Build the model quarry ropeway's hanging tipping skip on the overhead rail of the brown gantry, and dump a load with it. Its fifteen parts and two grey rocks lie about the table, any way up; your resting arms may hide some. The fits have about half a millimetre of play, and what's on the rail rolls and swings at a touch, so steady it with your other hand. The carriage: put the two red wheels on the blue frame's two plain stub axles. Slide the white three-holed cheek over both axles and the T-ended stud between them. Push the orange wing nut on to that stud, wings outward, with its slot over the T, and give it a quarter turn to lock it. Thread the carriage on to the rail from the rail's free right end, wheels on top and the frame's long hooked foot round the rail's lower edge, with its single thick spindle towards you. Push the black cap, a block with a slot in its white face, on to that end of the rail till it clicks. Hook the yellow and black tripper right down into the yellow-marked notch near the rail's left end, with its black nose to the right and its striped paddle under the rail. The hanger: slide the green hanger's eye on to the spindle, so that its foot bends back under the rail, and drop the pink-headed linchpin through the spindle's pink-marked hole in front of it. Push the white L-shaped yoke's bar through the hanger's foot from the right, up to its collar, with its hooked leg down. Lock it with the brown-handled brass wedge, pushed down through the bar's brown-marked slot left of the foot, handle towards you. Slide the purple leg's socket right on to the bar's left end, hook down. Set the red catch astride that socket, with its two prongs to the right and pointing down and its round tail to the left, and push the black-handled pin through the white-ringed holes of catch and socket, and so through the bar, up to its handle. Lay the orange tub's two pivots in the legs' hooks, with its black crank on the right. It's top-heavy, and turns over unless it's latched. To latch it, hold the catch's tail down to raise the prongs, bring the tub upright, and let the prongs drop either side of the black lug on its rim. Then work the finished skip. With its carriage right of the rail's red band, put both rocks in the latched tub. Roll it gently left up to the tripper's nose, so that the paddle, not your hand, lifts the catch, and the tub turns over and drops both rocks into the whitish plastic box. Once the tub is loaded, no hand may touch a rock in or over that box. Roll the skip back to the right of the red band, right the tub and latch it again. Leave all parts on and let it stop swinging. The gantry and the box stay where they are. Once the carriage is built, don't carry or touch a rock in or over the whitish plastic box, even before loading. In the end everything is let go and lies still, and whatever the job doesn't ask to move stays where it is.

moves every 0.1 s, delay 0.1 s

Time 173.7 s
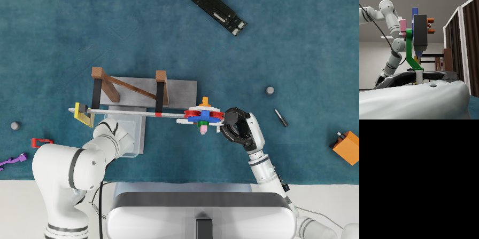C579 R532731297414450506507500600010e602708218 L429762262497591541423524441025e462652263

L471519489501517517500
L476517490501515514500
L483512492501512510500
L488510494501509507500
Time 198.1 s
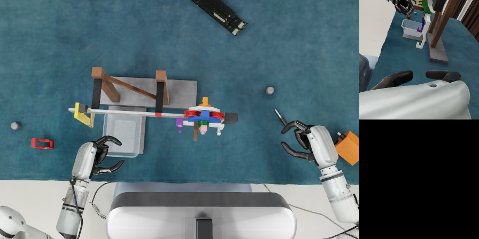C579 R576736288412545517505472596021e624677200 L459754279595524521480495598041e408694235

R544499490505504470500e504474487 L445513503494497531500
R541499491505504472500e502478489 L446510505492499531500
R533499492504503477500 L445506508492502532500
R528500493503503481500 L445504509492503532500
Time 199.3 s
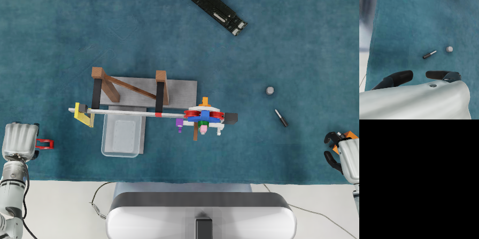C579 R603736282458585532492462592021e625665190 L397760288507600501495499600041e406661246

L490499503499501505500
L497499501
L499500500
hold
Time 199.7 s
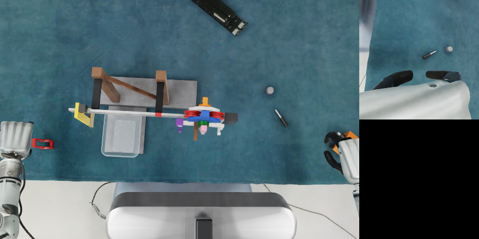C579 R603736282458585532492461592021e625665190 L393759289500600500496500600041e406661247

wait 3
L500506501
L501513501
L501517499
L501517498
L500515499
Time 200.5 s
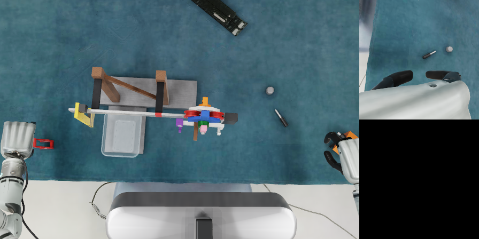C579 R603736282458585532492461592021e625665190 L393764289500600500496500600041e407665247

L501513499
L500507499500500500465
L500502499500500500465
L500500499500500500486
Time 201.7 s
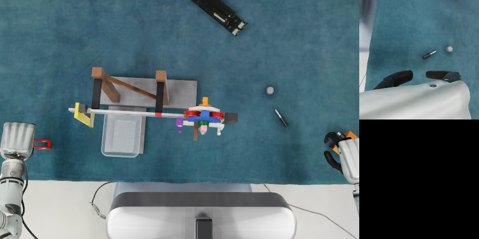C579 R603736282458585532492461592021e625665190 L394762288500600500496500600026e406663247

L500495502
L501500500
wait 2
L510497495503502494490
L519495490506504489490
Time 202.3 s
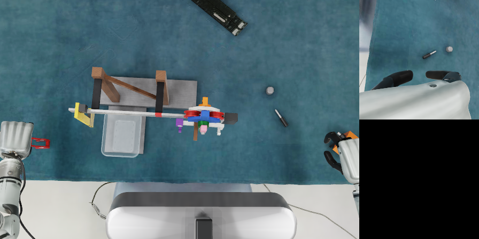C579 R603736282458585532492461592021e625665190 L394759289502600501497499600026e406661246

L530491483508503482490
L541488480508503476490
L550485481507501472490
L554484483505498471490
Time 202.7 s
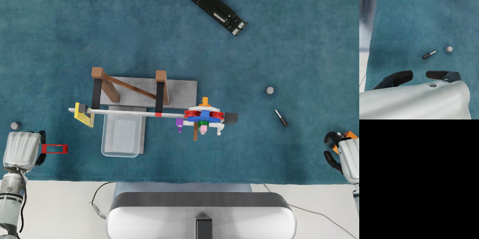C579 R603736282458585532492461592021e625665190 L408755282531594511499489599026e401665240

L557483488503494472490
L557483492501492472490
L558482497500491472490
L557482500499490473490
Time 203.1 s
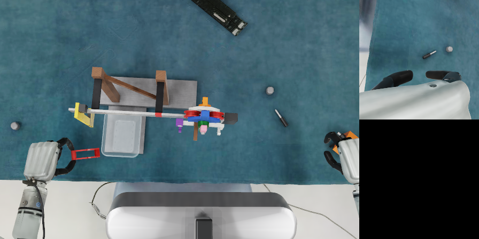C579 R603736282458585532492461592021e625665190 L432748277565574518485489598026e399670237

L558482505499489472490e504526496
L557483508500488472490e507533495
L556483513501491473490
L555483518501493473490
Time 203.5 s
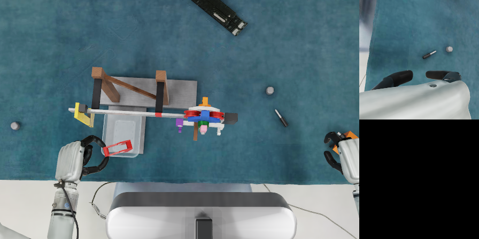C579 R603736282458585532492461592021e625665190 L456741280585543529468499595026e402681237

L549485524503500475490
L543487526505506477490
L531493524506509485490
L525495520505511489490
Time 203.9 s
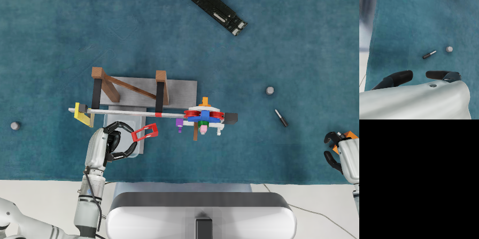C579 R603736282458585532492461592021e625665190 L475735289595510529471506595026e408688240

L521499514503508494490
L520501508502504498490
L513501503
L504501501
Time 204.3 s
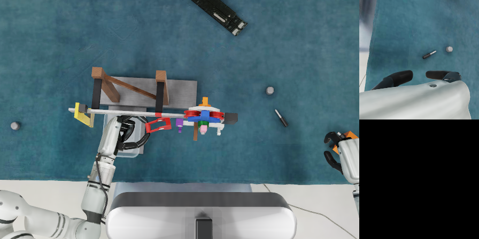C579 R603736282458585532492461592021e625665190 L483734294598500520480504598025e411688243

hold
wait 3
L501499500
L502499500499501501490
L504499500
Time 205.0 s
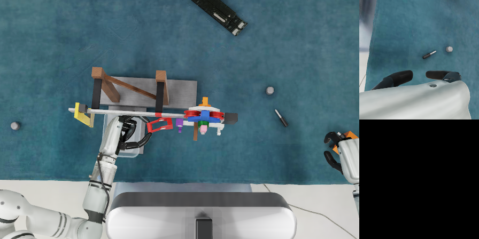C579 R603736282458585532492461592021e625665190 L483734294598501520480504598025e412689243

L505499500
L506500500
L506500500
L503499502
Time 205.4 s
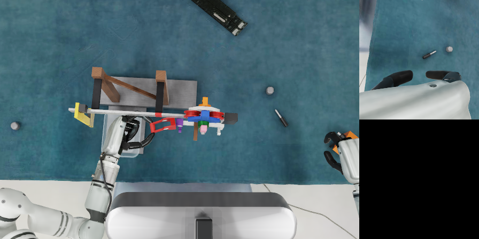C579 R603736282458585532492461592021e625665190 L485734294598501519481504598025e413689244

L501499504
L500500505500502500490
L500500505500506499490
L500500504501507500490
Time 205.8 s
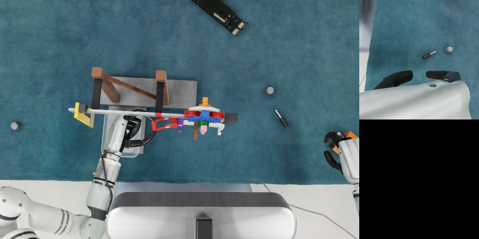C579 R603736282458585532492461592021e625665190 L486734296599500517483505598025e413687245

L501501503501508501490
L502500503500508501490
L501500504500507501490
L501500504500507500490
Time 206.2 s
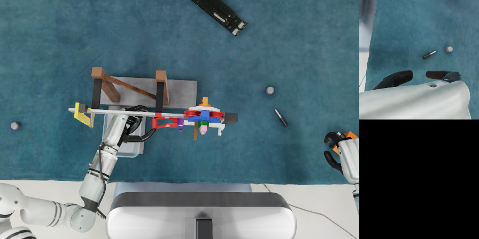C579 R603736282458585532492461592021e625665190 L486734297600500507493505600025e412683247

L501501503501507501490
L501501503501507501490
L502501502500506500490
L504501500500504501490
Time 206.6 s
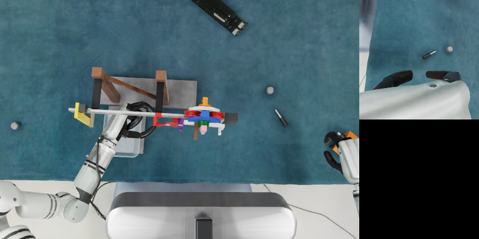C579 R603736282458585532492461592021e625665190 L487734299600499498502504600025e412679248

L507501498
L508501498
L508500498
L508500499
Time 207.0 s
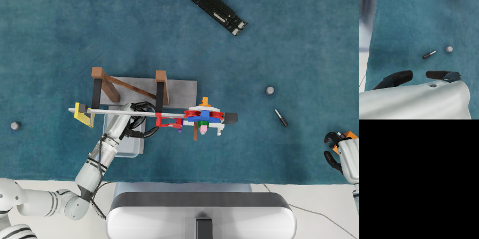C579 R603736282458585532492461592021e625665190 L489735299600500495505505600025e413679249

L508500499
L508500499
L508500500
L508500500
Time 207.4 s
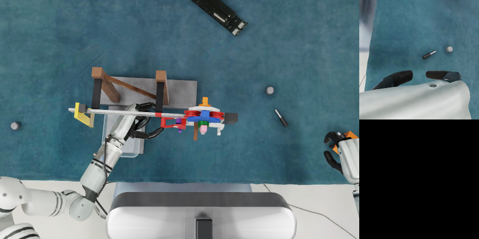C579 R603736282458585532492461592021e625665190 L492735298600500495505505600025e415681250

L507501499
L504500500
L502502500500499498490
L501504500
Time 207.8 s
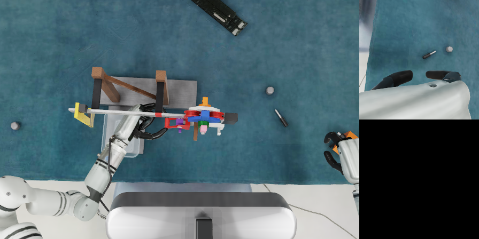C579 R603736282458585532492461592021e625665190 L495736298600500495505505600025e416682250

L501506499500500497490
L500506500500500497490
L500504499
hold
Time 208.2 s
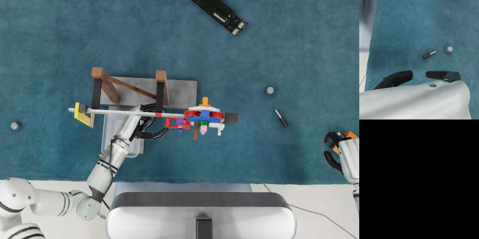C579 R603736282458585532492461592021e625665190 L495737298600496496505504600025e417685249

hold
hold
R500507504498505503510
R500513507497510507510
R496523511497517512506
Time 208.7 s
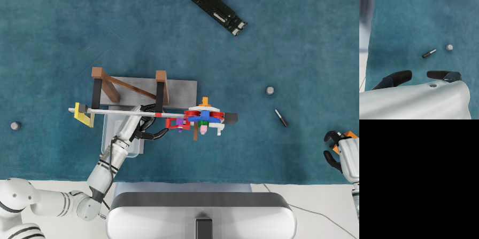C579 R603738283458584533497463593026e625668190 L495738298600496496505505600025e417685249

R494529514496521515500
R488535517496523520500
R488536519497525520500
R484539520496525520500
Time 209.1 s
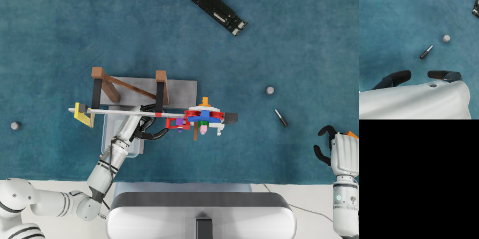C579 R602751289453578542532471590027e620685189 L495738298600496496505505600025e417685249

R484538521496526519500
R484534520496524516500
R486531518495523513500
R489525515495520509500
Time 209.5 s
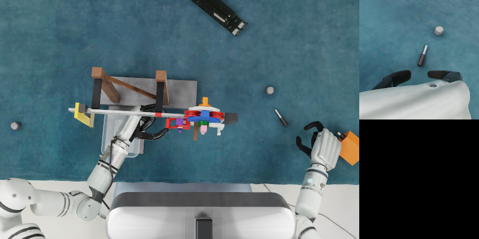C579 R597766296453570554566488574027e607706195 L495738298600496496505505600025e417685249

R490520513495518507500
R494515510496514504500e480512531
R495511507496510503500e487505529
R499505503497505500500
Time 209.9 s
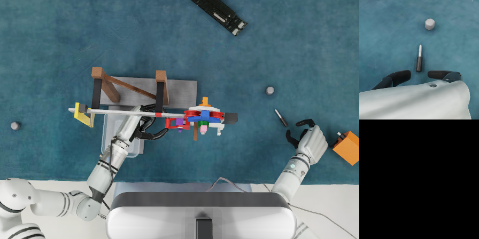C579 R593774301460570559582499557027e596715206 L495738298600496496505505600025e417685249

hold
hold
hold
hold
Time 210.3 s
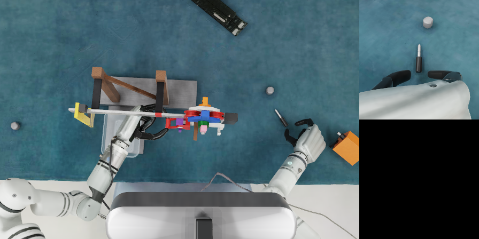C579 R593774301461571559584500555027e594715210 L495738298600496496505505600025e417685249

R499505503
R496510506
R494512508
R494512509e497498518
R495510507e499496520
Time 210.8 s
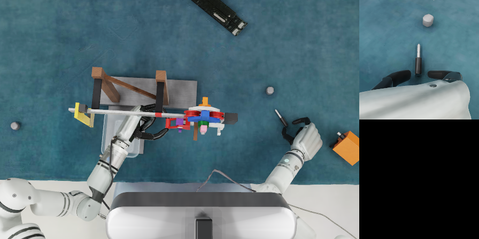C579 R592778304461571559584500554028e592716212 L495738298600496496505505600025e417685249

R497508505
R500505503500500499479
R499504501500500500479
R499502501500499500483e502496507
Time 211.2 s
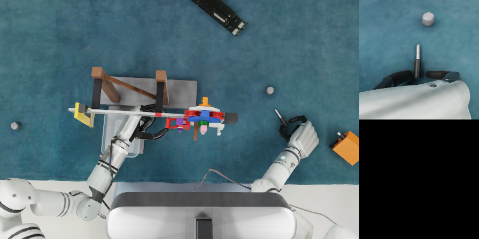C579 R591781305462571559584500554018e591715217 L495738298600496496505505600025e417685249

R499501501500499500492e503496507
R500501500500500500494
R500501499500500500494
R500501499500500500494
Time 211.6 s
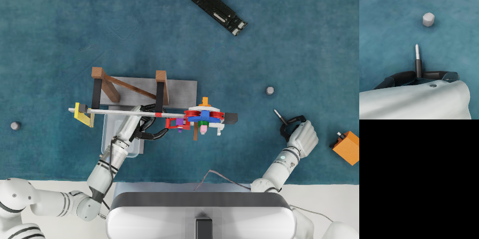C579 R590781306461571559584500555011e592714219 L495738298600496496505505600025e417685249

R500493499
R500485499
R501479501
R501478501e512490507
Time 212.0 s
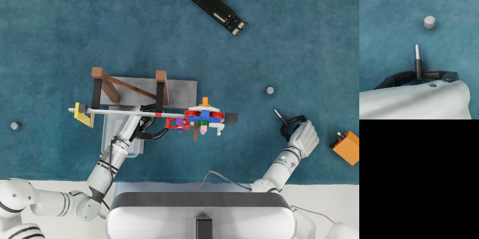C579 R590778305461571559583500555011e594713219 L495738298600496496505505600025e417685249

R501487501e509492507
R500495501
hold
hold
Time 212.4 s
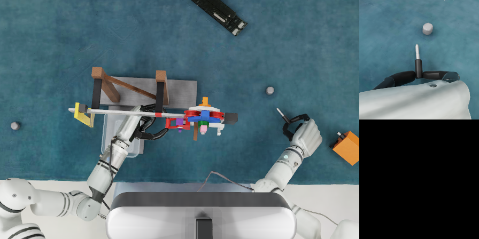C579 R590774306462571559584500555011e596711220 L495738298600496496505505600025e417685249

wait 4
R498497498498502507494
R495495496497503514494
R492490494495505522494
R489489492493507527494
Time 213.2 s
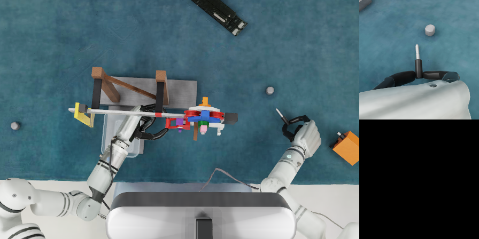C579 R589773304454567558584514552011e600709219 L495738298600496496505505600025e417685249

R486484491492508530494
R483483489491508531494
R479480487491508530494
R476480485490507528494
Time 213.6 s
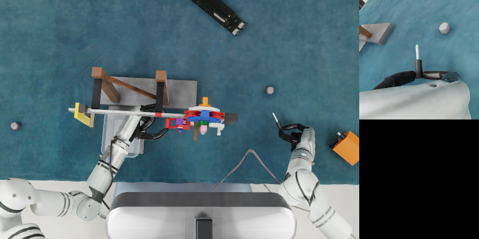C579 R581768298434551556575555538011e607704216 L495738298600496496505505600025e417685249

R470478482488505526494e514483502
R467476479487504524494e511484505
R459474477487502520494
R454473476488500516494
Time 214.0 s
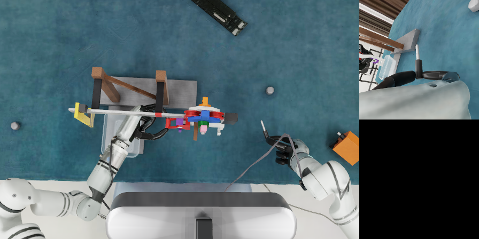C579 R568760289423534553551584520011e611698217 L495738298600496496505505600025e417685249

R449473477489498510494
R448474478490498506494
R446475479492499503494
R446476481494500501494
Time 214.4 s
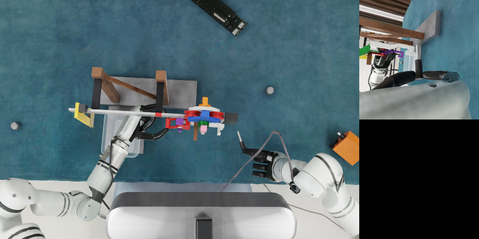C579 R548750280419531549538592505011e607697228 L495738298600496496505505600025e417685249

R446476484496502500494
R447477487497504499494e459486547
R448478489499507500494e456481544
R450479492501510500494
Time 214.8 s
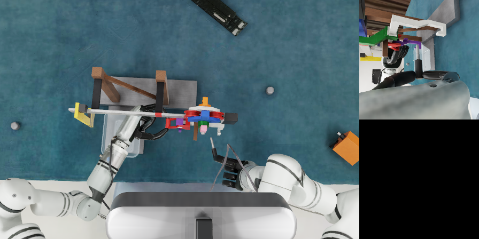C579 R526740275424534555538592495011e591694246 L495738298600496496505505600025e417685249

R454482494502511501494
R456483495502512503494e454483522
R465486501502513504494e466479517
R471489505502511503494
